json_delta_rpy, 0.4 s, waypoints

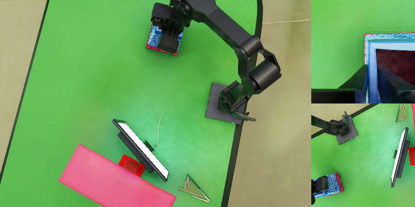R 289 -173 150, 35 13 -93, -4 -99 -15, 7. Camera 253 146 1005, 2 -9 -100, -98 -21 0

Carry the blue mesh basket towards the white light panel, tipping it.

{"arm": {"position": {"x": 47.8, "y": 24.7, "z": 11.8}, "rotation": {"roll": -22.9, "pitch": -8.9, "yaw": 12.5}, "grip": 0.00}}
